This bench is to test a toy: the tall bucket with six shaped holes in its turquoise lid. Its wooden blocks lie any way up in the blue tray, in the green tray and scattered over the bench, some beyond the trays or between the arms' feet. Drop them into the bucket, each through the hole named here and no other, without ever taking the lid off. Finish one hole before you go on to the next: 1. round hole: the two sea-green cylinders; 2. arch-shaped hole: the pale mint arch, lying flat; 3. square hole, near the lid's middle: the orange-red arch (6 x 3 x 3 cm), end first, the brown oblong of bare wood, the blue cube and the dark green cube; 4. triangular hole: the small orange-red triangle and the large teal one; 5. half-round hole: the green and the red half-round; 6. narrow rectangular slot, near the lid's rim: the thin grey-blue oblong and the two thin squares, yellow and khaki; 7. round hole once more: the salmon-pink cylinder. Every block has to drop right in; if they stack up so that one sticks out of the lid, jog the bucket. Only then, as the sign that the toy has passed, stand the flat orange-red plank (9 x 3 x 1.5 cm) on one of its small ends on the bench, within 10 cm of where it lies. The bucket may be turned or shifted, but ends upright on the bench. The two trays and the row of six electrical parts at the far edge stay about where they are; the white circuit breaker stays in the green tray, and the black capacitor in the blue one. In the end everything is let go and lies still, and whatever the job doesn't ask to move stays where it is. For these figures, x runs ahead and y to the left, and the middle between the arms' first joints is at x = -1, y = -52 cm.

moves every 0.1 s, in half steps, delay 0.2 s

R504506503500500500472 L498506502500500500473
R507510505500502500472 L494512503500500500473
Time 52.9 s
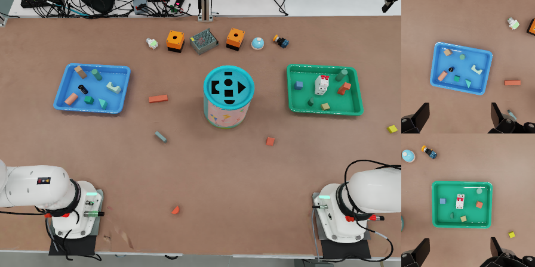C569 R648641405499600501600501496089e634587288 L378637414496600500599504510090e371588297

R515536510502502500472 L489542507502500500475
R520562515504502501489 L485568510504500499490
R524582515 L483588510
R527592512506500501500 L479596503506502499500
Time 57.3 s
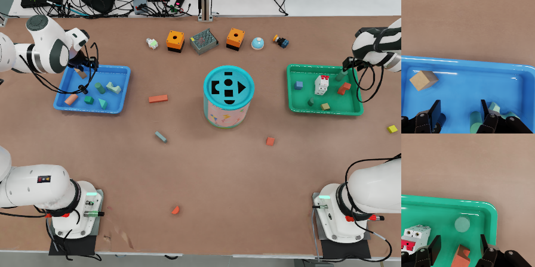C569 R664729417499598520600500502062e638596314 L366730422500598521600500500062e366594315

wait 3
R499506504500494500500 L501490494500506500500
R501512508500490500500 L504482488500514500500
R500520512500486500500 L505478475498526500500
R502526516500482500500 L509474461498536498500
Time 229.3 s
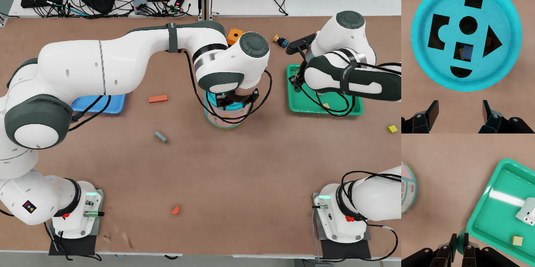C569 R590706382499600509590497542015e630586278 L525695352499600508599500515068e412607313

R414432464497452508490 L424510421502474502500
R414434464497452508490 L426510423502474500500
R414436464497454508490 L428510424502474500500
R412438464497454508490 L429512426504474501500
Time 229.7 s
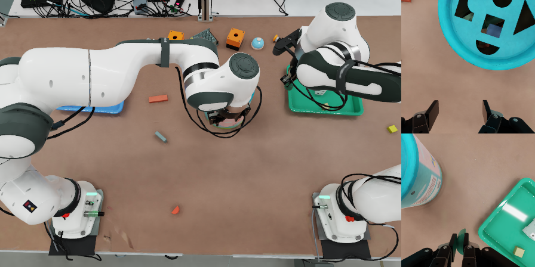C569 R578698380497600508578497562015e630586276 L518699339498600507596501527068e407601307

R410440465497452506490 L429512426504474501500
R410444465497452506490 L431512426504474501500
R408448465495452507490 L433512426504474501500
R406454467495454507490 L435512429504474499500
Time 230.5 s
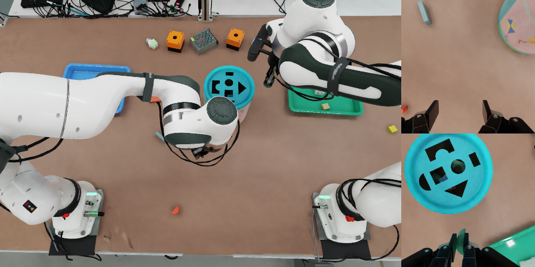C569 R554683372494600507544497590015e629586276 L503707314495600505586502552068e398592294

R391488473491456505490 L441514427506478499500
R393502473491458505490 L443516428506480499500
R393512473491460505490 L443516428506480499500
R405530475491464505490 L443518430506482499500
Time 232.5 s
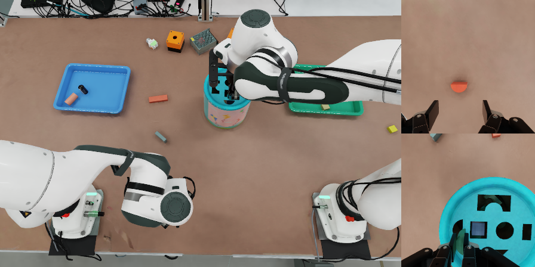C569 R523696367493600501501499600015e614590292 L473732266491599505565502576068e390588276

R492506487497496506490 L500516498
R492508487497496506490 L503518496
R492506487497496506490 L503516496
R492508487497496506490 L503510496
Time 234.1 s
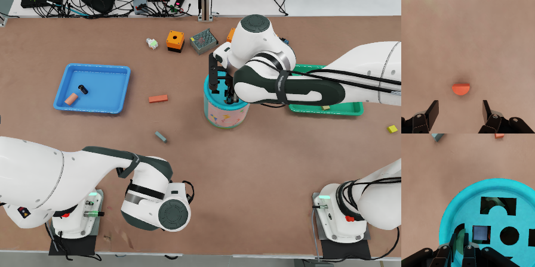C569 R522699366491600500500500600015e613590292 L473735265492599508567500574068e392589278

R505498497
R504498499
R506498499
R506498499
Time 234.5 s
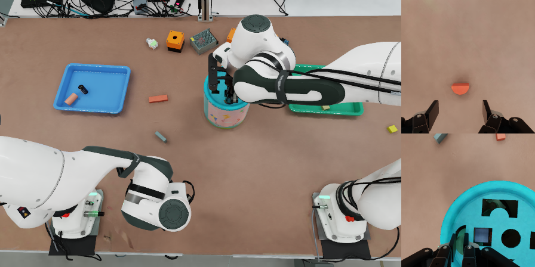C569 R522699365490599499499501600015e613590292 L473735265492599508567500574068e393589278

R506498499
R504498499
R504498499
R504498499
hold
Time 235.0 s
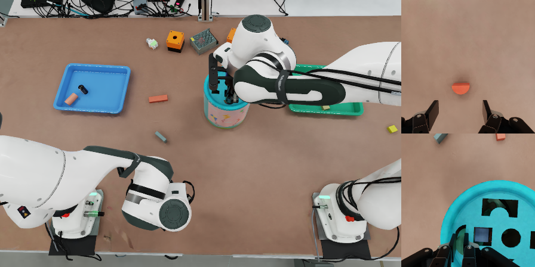C569 R522699365490599499499501600015e613590292 L473736264492599507567500574068e393589279

hold
hold
hold
hold
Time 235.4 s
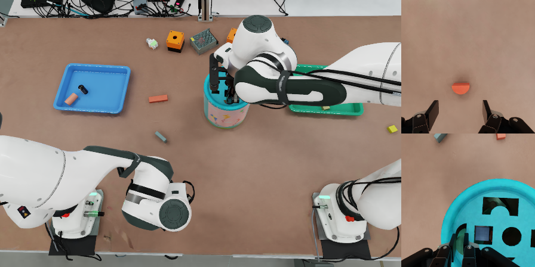C569 R523700365490599499499501600015e614590292 L473736264492599507567500574068e393589279

R496498499500504500490
R496498499500506500490
R494500497500510500490
R493500495500512500490
R492500497502510500490
R494500497502508500490
R496500499502506500490
hold
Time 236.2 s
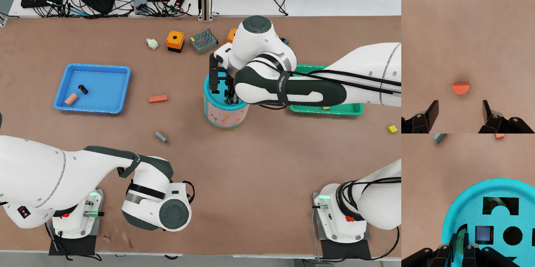C569 R522700364490599499502501600015e614590292 L473736264492599507567500574068e393589279

hold
hold
hold
hold
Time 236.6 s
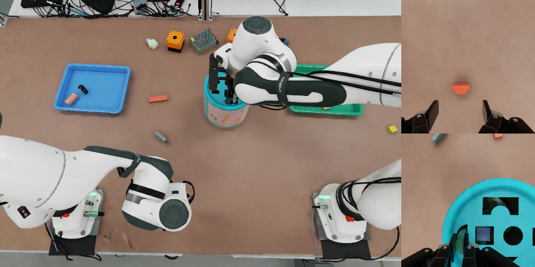C569 R522700364490599500504501600015e614590292 L473736264492599507567500574068e393589279

hold
hold
hold
hold
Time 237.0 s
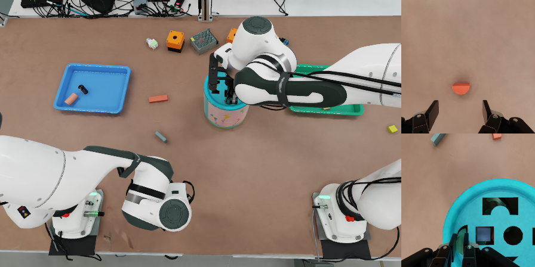C569 R522699364489599500505501600015e614590292 L473736264491599508567500574068e393589279

hold
hold
hold
R502500502
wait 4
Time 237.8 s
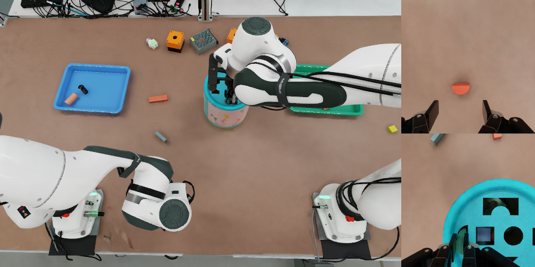C569 R522699364490599500505500600015e614590291 L473736264491599508567500574068e393589279

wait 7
R498502500
R500506500
R500508502
R500510502
R500512500
R498512500
R498510500
R498508502
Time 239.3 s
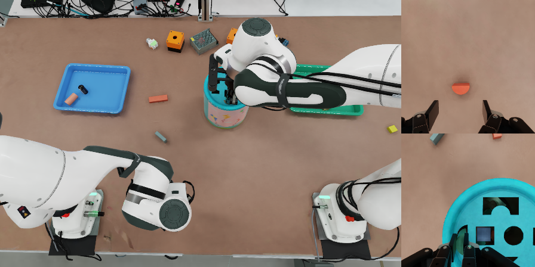C569 R522700364490599501505500600015e614590291 L473736264491599508567500574068e393589279

R498508502
R498508502
R498506502
R498506502
R498506502
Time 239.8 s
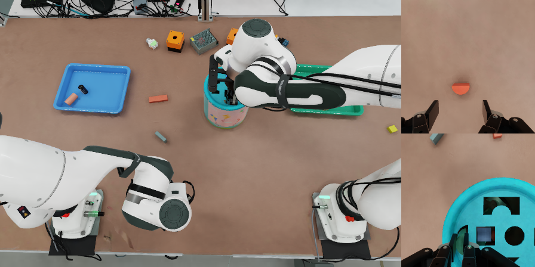C569 R522701364490599501505500600015e614590292 L473736264491599508567500574068e393589279

R498506502
R498506502
R498504502
R496504501
R496502501
R496500501
R498498502
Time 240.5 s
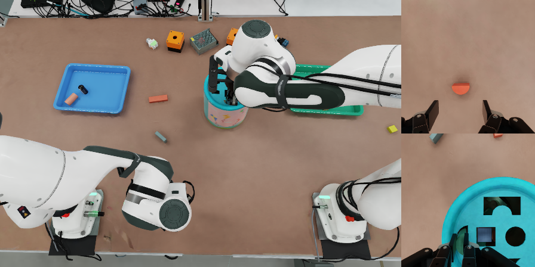C569 R522702364490599500505500600015e613590292 L473736264491599508567500574068e393589279

R498496502
R498496502
R498496502500500500514 L496506501500498500500
R498496502500500500509 L491514505
R498496502500500500509 L487526506500496500500
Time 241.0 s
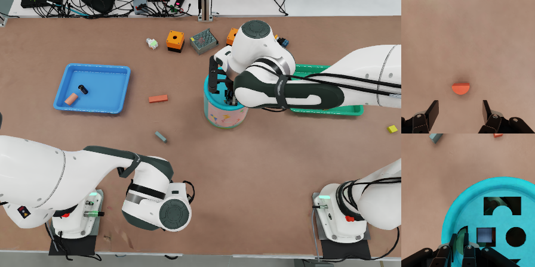C569 R522702364490599500505500600015e613590292 L473736264491599508567500574068e393589279

R498496502 L483540508
L483548504
L486554496494496499500
R500492500 L489556488490496499500
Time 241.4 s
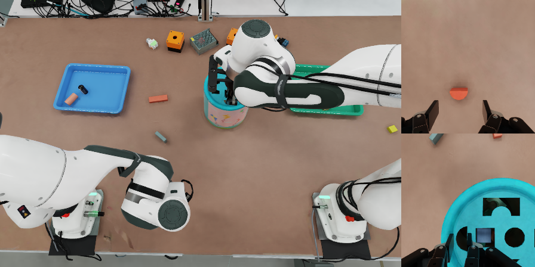C569 R522701364490599501505500600024e613590292 L471737267491599511566498575068e393589279

R500482498 L492554485490498499500
R502462498 L493552481490498501500e544518520
R503446496 L495548479492498501500e541516514
R533440498498504498500 L495542479492500499500
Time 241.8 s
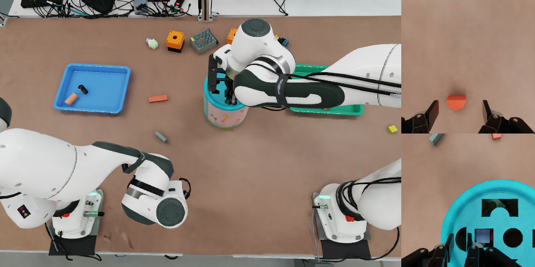C569 R521700365489599501505500600024e613590292 L470742269492599510565498576068e396590282

R563440498500508498500 L495536477494500499500
R575450498501508496500 L497532479
R593466503501510496500 L496530483
R605486502501510494500 L496528483e525510497
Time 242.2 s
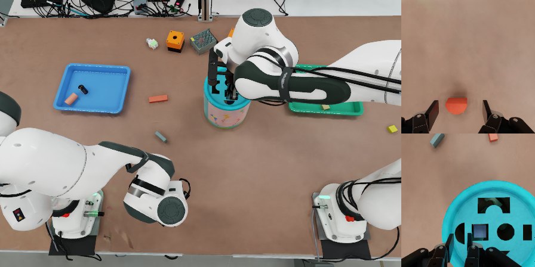C569 R523694366490600501506500600024e615589291 L470745269491599509565498576068e399592283

R613498503503512494500 L496528483494500499500e523510493
R618508506503512492537 L496528481494500501500
R618510508503512492537 L493526477494500501500
R612510509503512494537 L493526477492500501500
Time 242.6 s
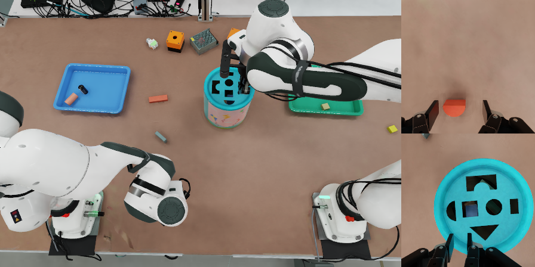C569 R534691370493600501512499599024e619588287 L470747269492599510565497576068e400592283

R610510511503514494524 L495524479492500501500
R609512515503514494510 L495524481492500501500
R605512514503514492500 L495522481492500501500e518508488
R605512514503514492500 L495522481492500501500e516506486
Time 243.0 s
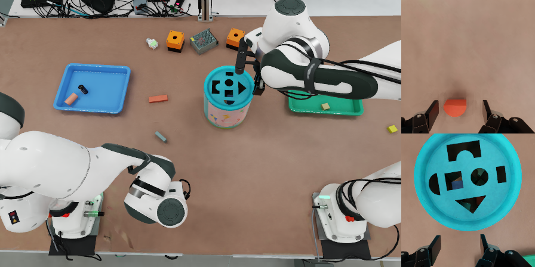C569 R549694374498600502519498598062e622587285 L470747269492599510565497576068e401592282

R603514514503514492500 L492520483494500501500
R601514512501514492500 L492514487
R602514510501516492500 L495506493
R604512508501516492500
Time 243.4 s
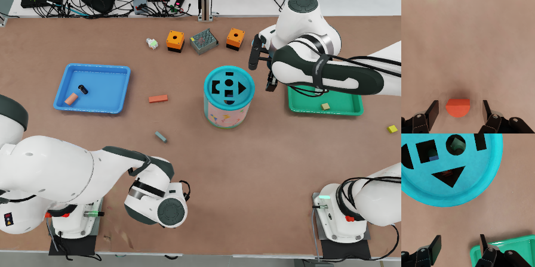C569 R563696379503600502526497596061e624587285 L469750267492599508565499576068e403593280

R602512504501516492500 L501496504
R603512502499514492500 L499496504
R605514498499516492500 L500496502e494496483
R602514496499516492500 L500496500e493496481
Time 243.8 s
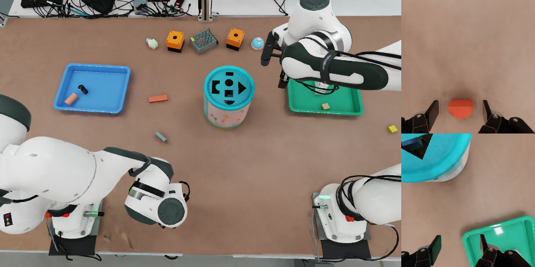C569 R576699384508600502534495594061e625587286 L469751266492599507565500576068e404593280

R604514492497516492500 L498494498
R602514490497516492500 L498492498
R601514487497514492500 L500490502
R601514486495516491500 L499492506
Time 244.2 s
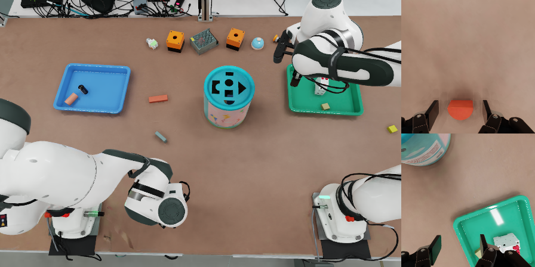C569 R591702387513599501541494591061e627587286 L469751266491599507565500576068e404593278

R601516484495516491500 L497494508
R599516483495516491500 L495496505
R599520481495516491500 L494498503500500502460
R598522477493516493500 L496500501500500502460
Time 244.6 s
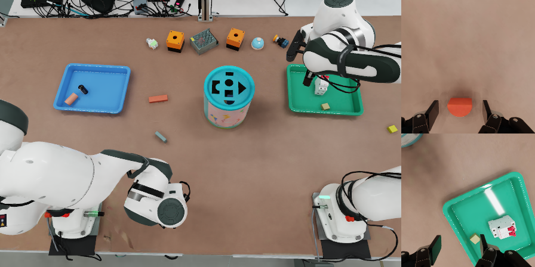C569 R605704388518598498548493588061e628587287 L470750266492599507565499576068e403593278

R596522475493516493500 L498500500500502502460e500500486
R596524475491516493500 L498502500500502502460e500500484
R597526473491516493500 L500500498500502502466
R593528472491516493500 L498502498502500500466
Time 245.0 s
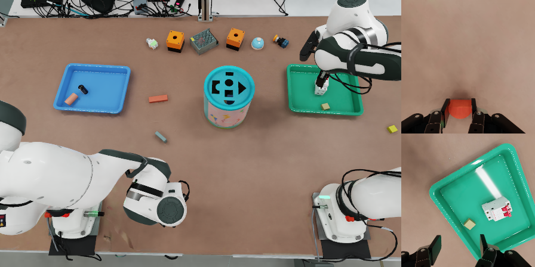C569 R620706388522597494555493584061e630587288 L469750267492599507564500576035e402593278

R593528470491518493500 L500500500500500500466
R591530466491518493500
R589528466491518493500
R588528462489518494500
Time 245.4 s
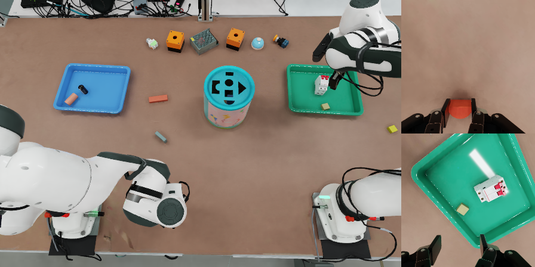C569 R634709386526596488561493579061e631587289 L469750266492599507565500576034e402593276

R589530458489518494500
R587530457488518496500
R587530455488518496500
R587530453488518496500 Le500500488
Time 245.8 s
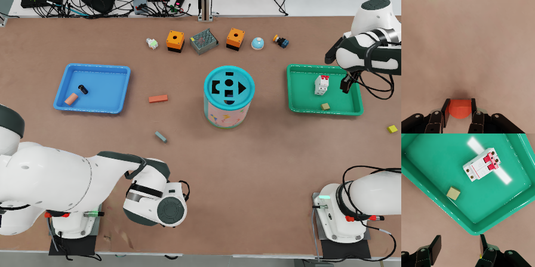C569 R648712383528594482568494573061e632588292 L469750267492599507565500576034e402593276

R583530453490518497500 Le500500486
R581532451490518497500 L500498498
R582532449490520497500 L500494498
R578532448490520499500 L502492500
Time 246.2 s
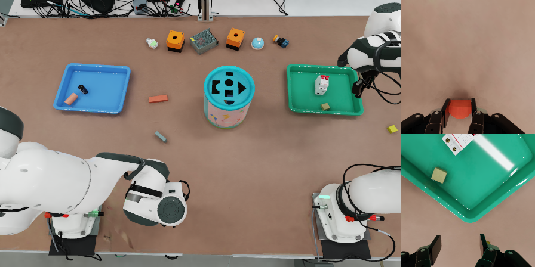C569 R662716378529592475575495566061e634588295 L469750267491599507565500576034e402593275

R578534448490520499500 L501484504
R578536448490520499500 L499478504
R577536452490518499500 L497474504
R577538456490520501500 L497468504
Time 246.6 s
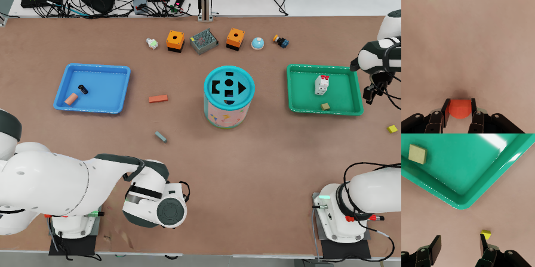C569 R675719372528591468581496558061e636589298 L469749266492599507565500576034e401592274

R580538460490520501500 L497464504
R577538466492518501500 L495464503
R579542468492518501500 L496456501
R576544472494516503500 L496454501
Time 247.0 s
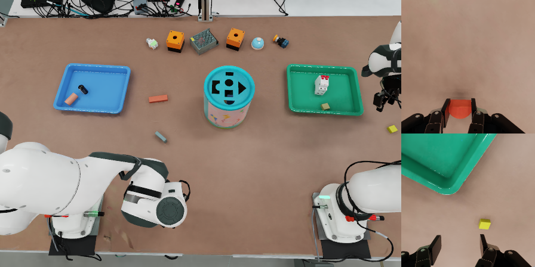C569 R687724365525588460587497549061e639591302 L470745266492599507565500576034e397591275

R561538480495512503500 L496460501
R551536485495510505500 L496472499
R540532489497508506500 L496486499
R531530492499506508500 L494496499
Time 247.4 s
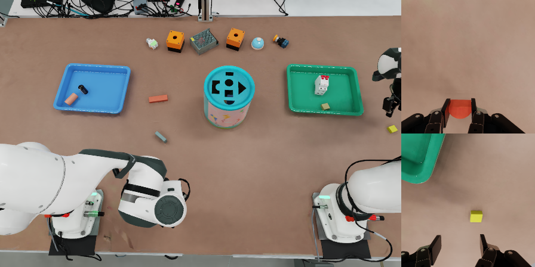C569 R698729361523586455591497541061e642594308 L470739267492599507565500576034e392589275

R525528495499506508500 L496502499
R519526495501506508500 L496502499
R515524496503506510500
R508524497503504510500
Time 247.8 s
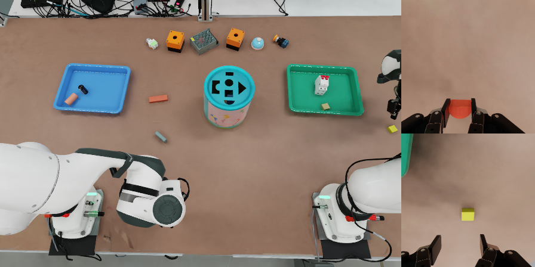C569 R705732359523585452592497538061e643596313 L469737267492599507565500576034e391589275

R505524497503504510500
R502524498503504510500
R500526498505504511500
R498524500505504511500
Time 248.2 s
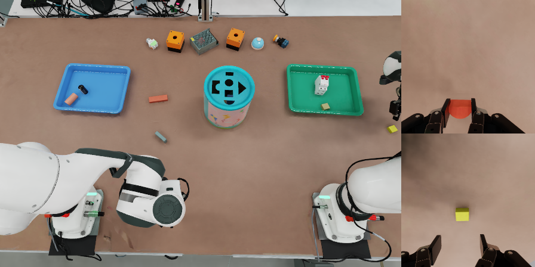C569 R708733359522585452593496537061e644598315 L469738267492599507565500576034e391589275

R494520499505504511500
R492514499503504510500
R490512499503502510500
R488510498505502511500
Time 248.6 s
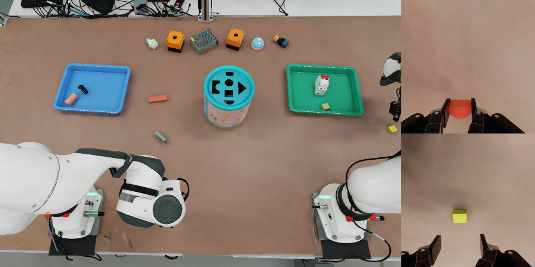C569 R709735359522585452593496536061e645598316 L469738267492599507565500576034e391589275

R488510498504502513500
R490510499503502510500
R494506497501502506500
R498504498
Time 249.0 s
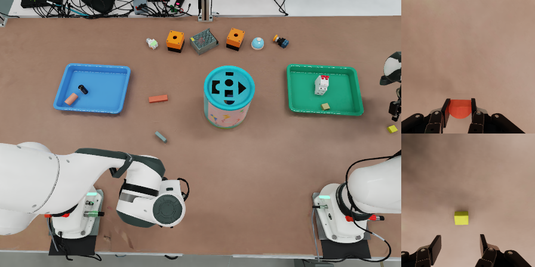C569 R708736359519586452594499535061e645599317 L469738267492599507565500576034e391589275

hold
hold
hold
hold
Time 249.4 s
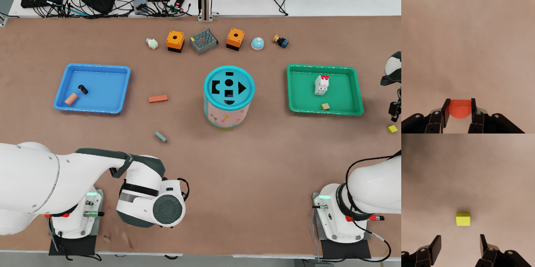C569 R708737358517586453594500535061e646599317 L469738267492599507565500576034e390588276

hold
R500510498 L504488503
R501520496 L505476507
R503530494 L517456525
R503536490500498500500 L526438544500504500490
R503536490 L529434552500506498490
R502532488 L534436565498508498490
R500528488 L537442572498510498490
